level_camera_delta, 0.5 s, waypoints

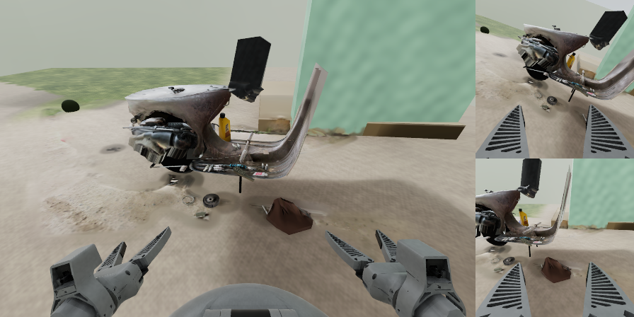R 295 433 310, 1 35 94, 100 -2 0, 119. L -245 447 311, 0 36 93, 94 -31 12, 119. Base. Camera 735, 0 54 84, 100 0 0

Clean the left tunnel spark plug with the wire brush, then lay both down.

B518501497
